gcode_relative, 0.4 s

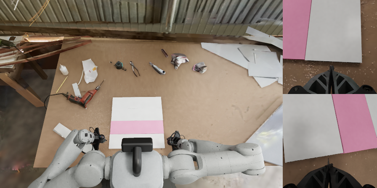R 230 -211 64, 43 39 -81, 90 -18 39, 0. L 228 230 64, 15 -43 -89, -99 -7 -13, 0. Camera -91 -15 1292, 49 -1 -87, -1 -100 1

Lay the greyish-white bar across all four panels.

T1 G91 G1 X2.4 Y-3.3 Z4.5 A0.2 B1.0 C0.5 S40.0
T2 G91 G1 X0.8 Y9.6 Z2.4 A-0.2 B0.0 C-1.0 S40.0
